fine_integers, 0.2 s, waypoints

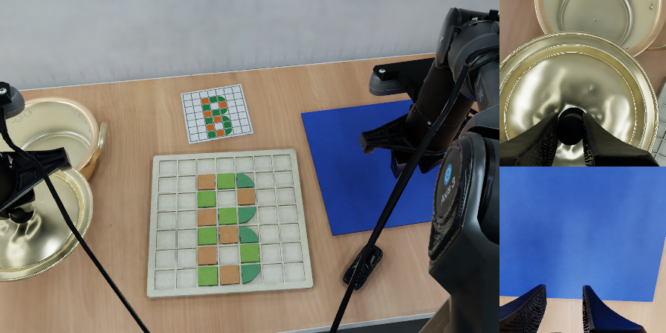R 291 -262 82, -2 1 -100, 4 -100 -1, 34. L 258 239 140, 18 6 -98, 31 -95 -1, 22. Camera -31 -5 655, 51 -6 -86, -11 -99 0
29055,-26199,8213,-31274,-664,265,3373,25799,23864,13999,-30546,-4835,-2876,2182

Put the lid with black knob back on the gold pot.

29056,-26189,8201,-31268,-659,265,3366,30339,23916,14401,-30663,-4285,-3120,1082
